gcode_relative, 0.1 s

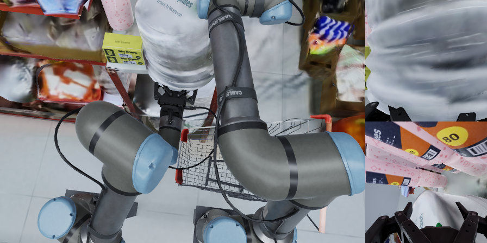R 682 -37 272, 12 82 -56, 21 -57 -79, 88. L 520 -48 21, 100 -2 -6, -2 -100 0, 88. Camera 88 -114 893, 28 3 -96, 12 -99 0

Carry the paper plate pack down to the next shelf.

T2 G91 G1 X0.0 Y0.3 Z-0.3
